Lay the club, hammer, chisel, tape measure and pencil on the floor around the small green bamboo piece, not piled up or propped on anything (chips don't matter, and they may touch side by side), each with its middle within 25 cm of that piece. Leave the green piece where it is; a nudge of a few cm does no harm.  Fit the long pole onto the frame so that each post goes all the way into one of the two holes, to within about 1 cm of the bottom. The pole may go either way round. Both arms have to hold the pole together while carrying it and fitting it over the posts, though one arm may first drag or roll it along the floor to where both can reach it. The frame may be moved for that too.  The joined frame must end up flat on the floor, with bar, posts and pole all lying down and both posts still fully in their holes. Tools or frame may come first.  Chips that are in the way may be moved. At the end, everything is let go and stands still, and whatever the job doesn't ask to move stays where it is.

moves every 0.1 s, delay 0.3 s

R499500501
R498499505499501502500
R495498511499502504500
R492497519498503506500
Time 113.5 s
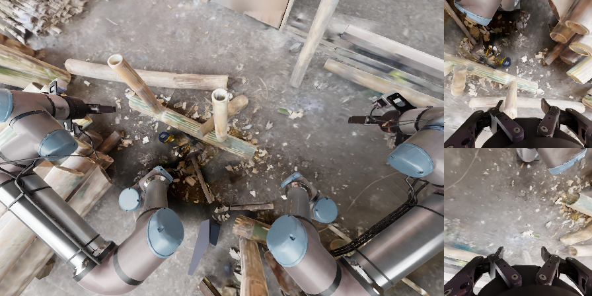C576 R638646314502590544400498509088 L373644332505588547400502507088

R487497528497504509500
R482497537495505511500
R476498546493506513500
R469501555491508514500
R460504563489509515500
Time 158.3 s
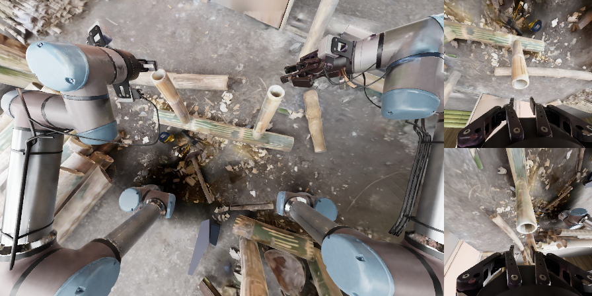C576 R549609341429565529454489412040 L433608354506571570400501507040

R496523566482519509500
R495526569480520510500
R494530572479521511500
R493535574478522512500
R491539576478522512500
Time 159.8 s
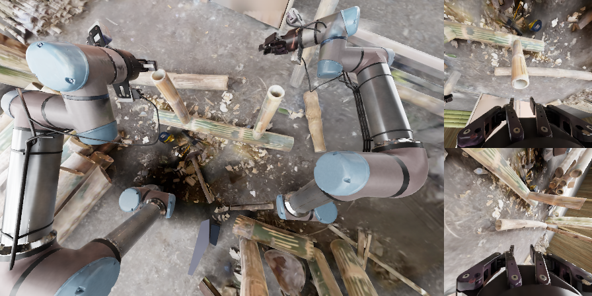C576 R542643405428560535433427486040 L433608354506571570400501507040

R475577554473523516500
R475578549474522516500
R475579545474521516500
R475579540475520516500
R475579536475520516500
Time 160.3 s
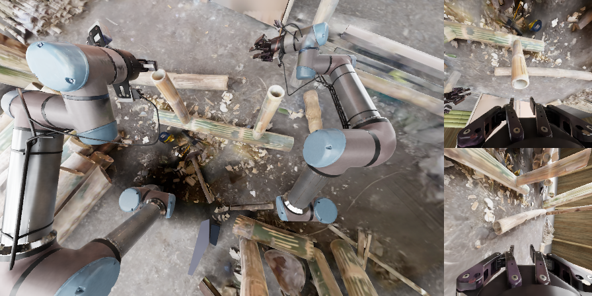C576 R536662421427558536445418519040 L433608354506571570400501507040

R475578531476519515500
R475576527477518515500
R476574523478517514500
R477571519479516513500
R479567515480514513500
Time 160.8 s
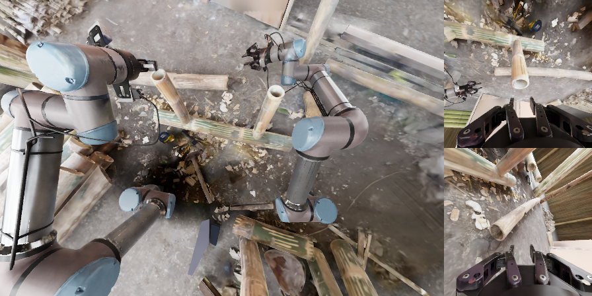C576 R527688434425555538469421553040 L433608354506571570400501507040

R480563512481513512500
R482559510483512511500
R483554507485511510500
R485548505486510509500
R487542504488508507500
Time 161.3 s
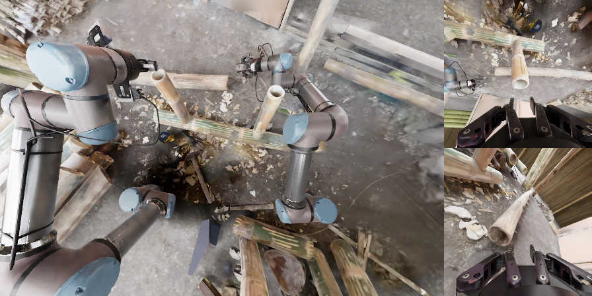C576 R521708439424552538489431572040 L433608354506571570400501507040

R490535503490507506500
R492528502492505505500
R495521502495504503500
R497514501497502502500
R498508501
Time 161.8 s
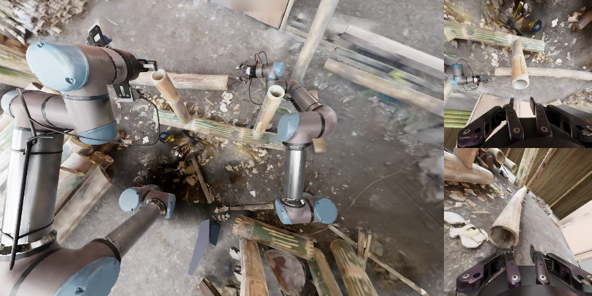C576 R517720440423551538501441580040 L433608354506571570400501507040

R499505501
R499503500
R500502500
hold
hold
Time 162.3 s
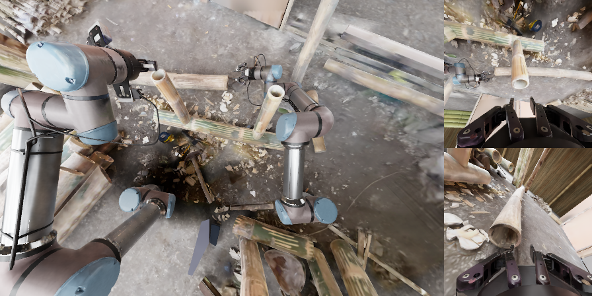C576 R516723440423551539503443582040 L433608354506571570400501507040

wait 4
R483504503500501498500
R451511507501504495500
R433514508501505493500
R440513506501504494500
R457509504501503496500
R475505502
R488502501
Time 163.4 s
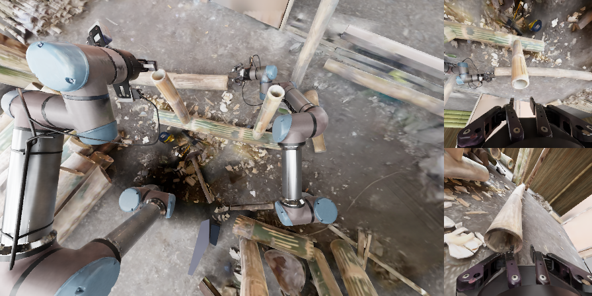C576 R505726442426553541503442582040 L433608354506571570400501507040

R494501501
R497500500
hold
hold
hold
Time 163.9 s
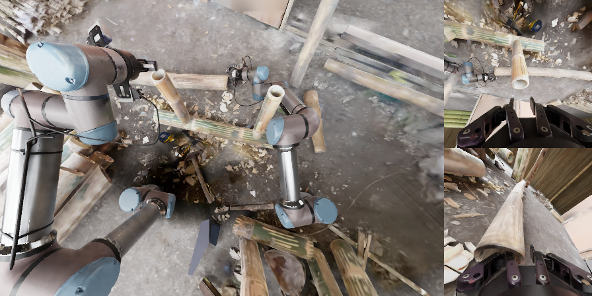C576 R500727443427554542503442581040 L433608354506571570400501507040

hold
R499499499500500500461
R499499499500500500461
R500499499500500500461
R500499499
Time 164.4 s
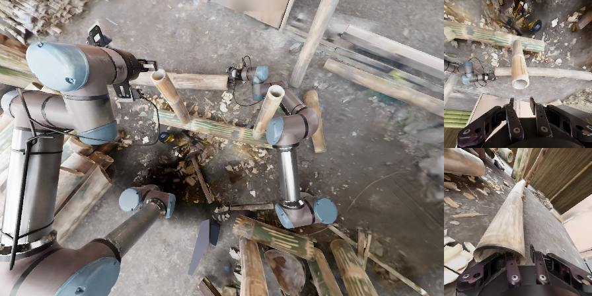C576 R499727443428555542503442581040 L433608354506571570400501507040

R500499500500500500473
R500498500500499501482
R500498500500499501483
R500498500500499501483
R500497500500499500483
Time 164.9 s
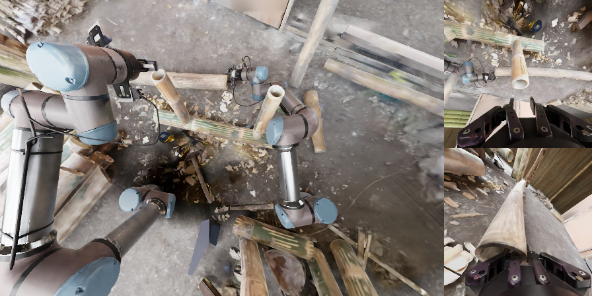C576 R499728443428555542503442581017 L433608354506571570400501507040

R501497500
R501497500
R501497500
R501497500
R503491499
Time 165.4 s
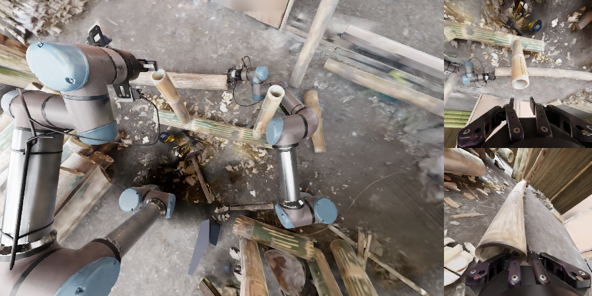C576 R499728442428555542503442581017 L433608354506571570400501507040

R504485499
R506479498500500499490
R507474498
R509472498500501498490
R510472498
R509476499
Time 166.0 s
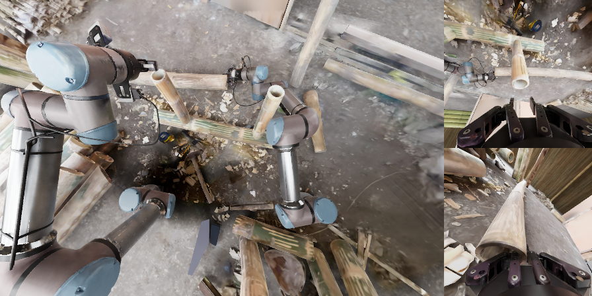C576 R499726442428555541502442582017 L433608354506571570400501507040

R513481497
R518486495501501499490
R521489493
R524490492
R525490491501501499490
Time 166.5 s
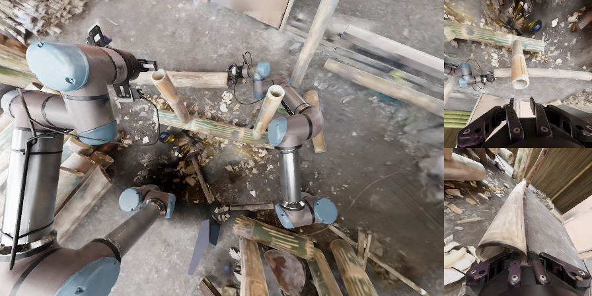C576 R501720440429557541502443582016 L433608354506571570400501507040

R526491490
R526491490
R524491491
R524491491500502500490 L500503505498500500500
R524491491 L500506510496500499500
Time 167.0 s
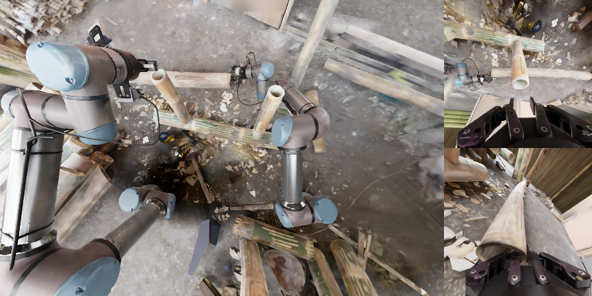C576 R507719437430557542502442582016 L433608354506571570400501507040

R525491491 L500510515494501498500
R525491490 L499512518493501498500
R525491490 L499513519492501497500
R525491490 L499513520492501497500
R525491490501501499490 L498514520492501497500
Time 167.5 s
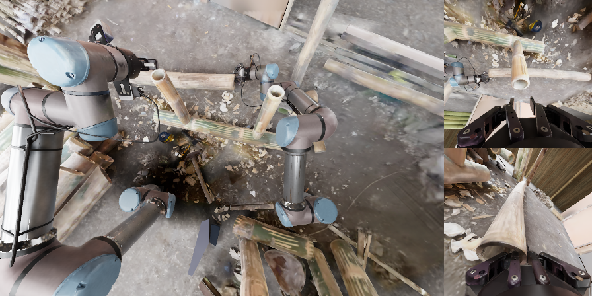C576 R513717434430558542503443582016 L433610356507573568400502507040

R525492490 L498513520493501497500
R525492490 L499514520493500497500
R525492490 L499514519492500497500
R525491490 L499514519492500497500
R525491490 L499515519492500497500
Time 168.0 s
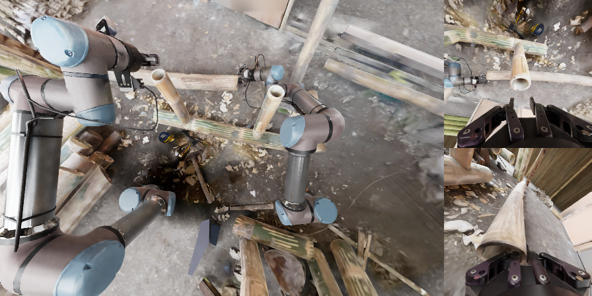C576 R519716431431558543503443582016 L433614362510578562400506508040

R525491490501501500490 L499515520492500497500
R525491490 L499515520492500496500
R525491490 L499515520492500496500
R524492490501502500490 L499515519492500496500
R524492490 L499515518492500496500
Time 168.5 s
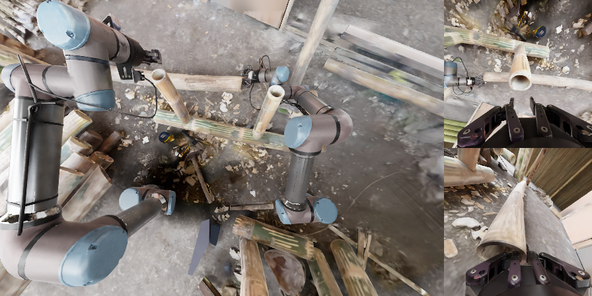C576 R525715427431558543503443582016 L433618368512583555401510507040

R524492489 L498515518492500496500
R525492489 L498515518493500496500
R525491489 L498516518493500496500
R525491489 L497516518493499496500
R525491489500501500490 L497516518492499496500
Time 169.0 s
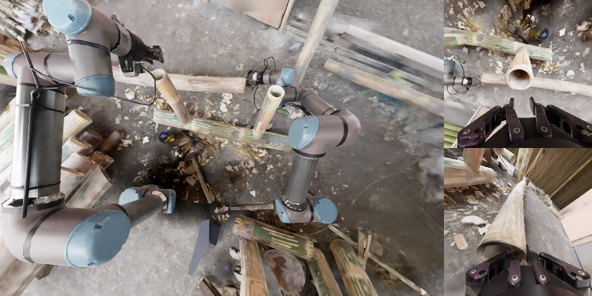C576 R531714424432559544504442582016 L433623373515586548401514506040

R525492489 L497516519492499496500
R523492490 L497514517493499496500
R523493490 L497514517493499496500
R524493489500501499490 L497514517493499495500
R524493489 L496515517493499495500
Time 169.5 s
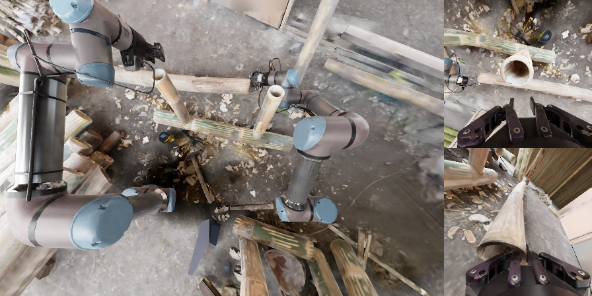C576 R538712420432559545504443582016 L432628379519589541402519504040

R525492489 L496515517493499495500
R525492489 L496516517493499495500
R525492489 L496516517492499495500
R525493488501501500490 L496516517492499495500
R523493489 L496514515493499495500
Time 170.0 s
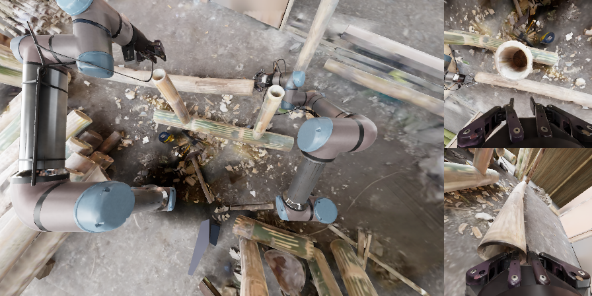C576 R544711417433559545504443582016 L431632383523591535403524502040

R523493489 L495514515493499495500
R523493489501502500490 L495514515494499495500
R524492489 L494514515493499495500
R524492489 L494515516493499495500
R525492489 L494515516493498495500
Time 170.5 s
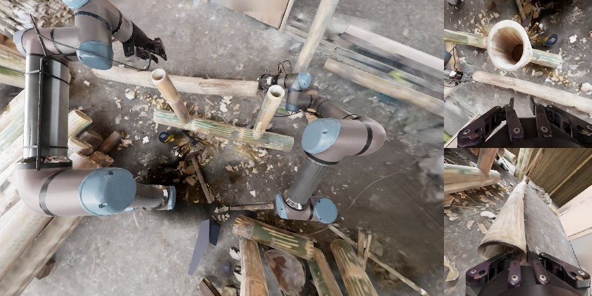C576 R550710414434559545504443582016 L430636388527592528404529499040

R525492489 L494515516493498495500
R525493488 L494515516493498494500
R523493489 L494514514494498495500
R523493489500501500490 L494514514494498494500
R523494490 L494514514494498495500
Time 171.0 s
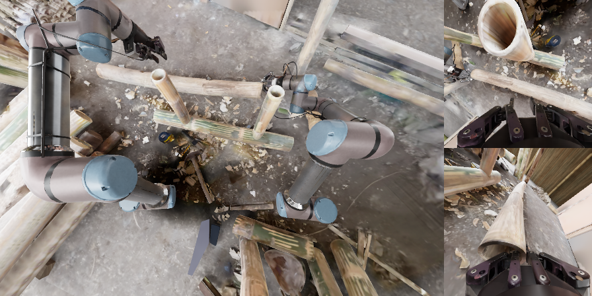C576 R556709411434559546505442582015 L429640392531592522406533496040

R524494490 L493514514494498494500
R525494490 L493514515494498494500
R525493490 L493514515494498494500
R525493489 L492514515493498494500
R525493489500501499490 L492514515493498494500
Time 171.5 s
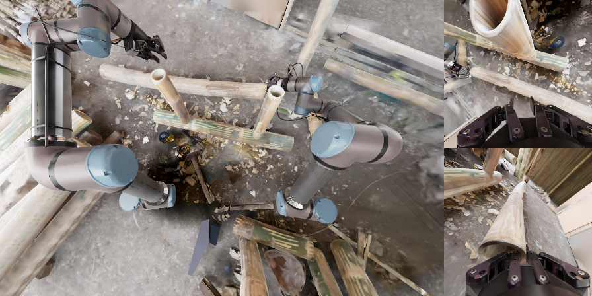C576 R563708407435560546506443582015 L427645397537592517408538491040

R523494490 L493513514494498495500
R523494491 L493513513494498495500
R524495492 L493513513494498495500
R525495492 L492514514494498494500
R526494492 L491514514494497494500
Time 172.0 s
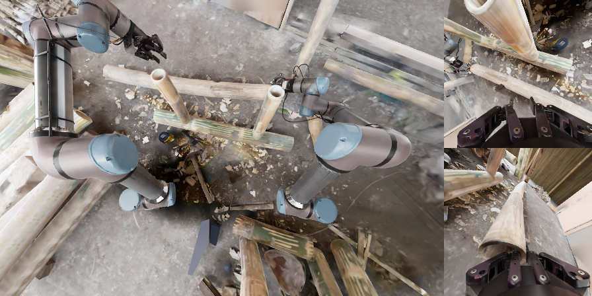C576 R569707404435560546505443582015 L425649401542590511411543486040

R526494492 L491514514494497494500
R526494492 L491514514494497494500
R526494492 L491514514494497494500
R524495492 L492513513495497494500
R524495493 L492513513495497494500
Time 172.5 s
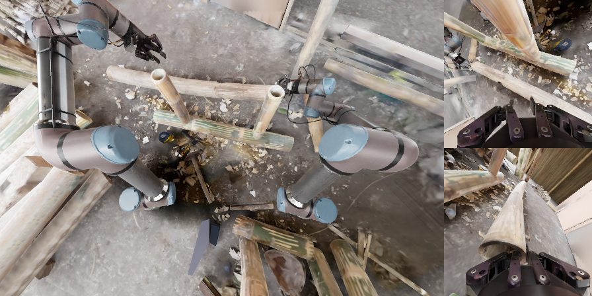C576 R575706402436561547505443582015 L423653405546588507413547482040

R524495493 L491513513495497494500
R525495493 L491513513495497494500
R526495494 L490513513494497494500
R526495494 L490514513494497494500
R527495494 L490514513494497494500
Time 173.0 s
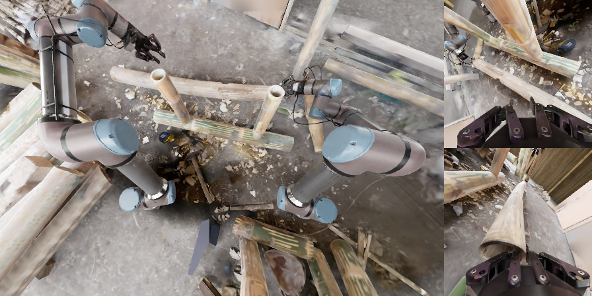C576 R582705400436561547505443582015 L420657408551586504417551476040

R527495494 L489514513494497494500
R525496494 L490512512495497494500
R525496494 L490512512495497494500
R524496494 L490512512495497494500
R525495494 L489513513495497494500
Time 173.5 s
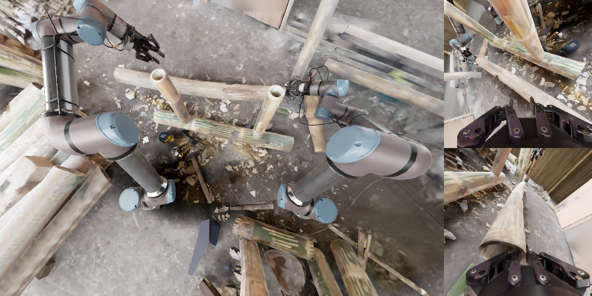C576 R589704398435561546505443582015 L418661412556583500421554471040

R526495494 L489513513495496494500
R526495494 L489514513495496494500
R527495494 L488514513495496494500
R527495494500501499490 L488514513495496493500
R524495494 L489512512495496494500
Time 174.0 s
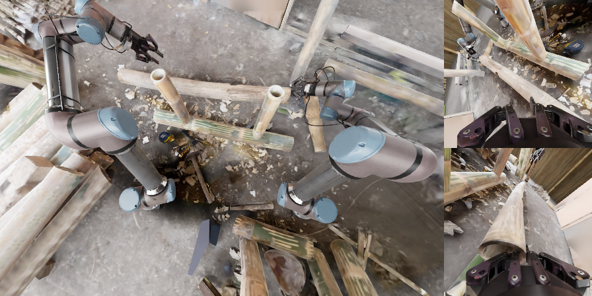C576 R597704396435561546505443582015 L414664416562579498426557465040

R524495494 L489512512495496494500
R525496494 L489512512495496494500
R526496494 L488513512495496494500
R526496494 L488513512495496494500
R527495494 L487513512495496494500
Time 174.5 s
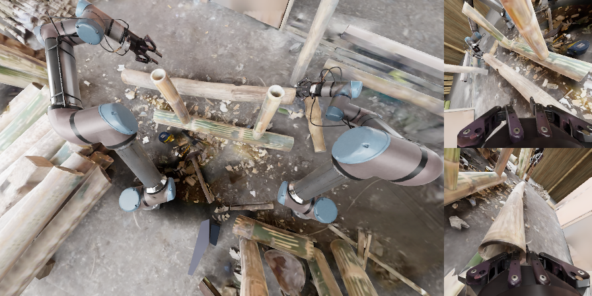C576 R603703395436561547505443582015 L412668419566575497431560459040

R527494495 L487513512495496494500
R527494495 L487513512495496493500
R525494495 L488512511496496494500
R525494495 L488513511496496494500
R525494495 L487513511496496494500
